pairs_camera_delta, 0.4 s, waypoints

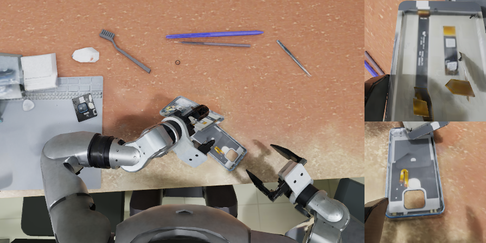R 190 92 604, -59 -52 62, 72 -69 11, 81. L 30 -8 618, 46 -26 85, -68 51 53, 74. Camera 703, -1 -15 -99

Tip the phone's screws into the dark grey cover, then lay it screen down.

R: position x=+0 y=+0 z=+0 rotation rx=-0.1 ry=+0.0 rz=+0.0 | L: position x=+4 y=+3 z=-4 rotation rx=+2.4 ry=+1.5 rz=+2.5 grip=-14
